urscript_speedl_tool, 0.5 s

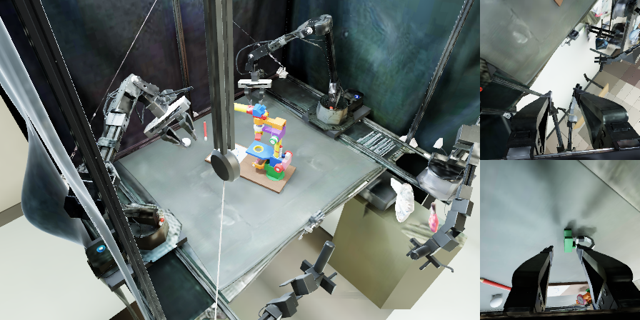R 68 971 1347, 6 96 -27, 97 -12 -22, 33. L -146 666 742, 63 76 -15, 77 -62 13, 32. Camera 1017, 0 71 71, 100 0 0

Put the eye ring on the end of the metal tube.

speedl(in_tool([0.000, 0.003, 0.019, -0.02, -0.01, 0.01]), a=5) # right
rq_move(120) # right
speedl(in_tool([0.000, 0.000, 0.000, 0.00, 0.00, 0.00]), a=5) # left
rq_move(118) # left
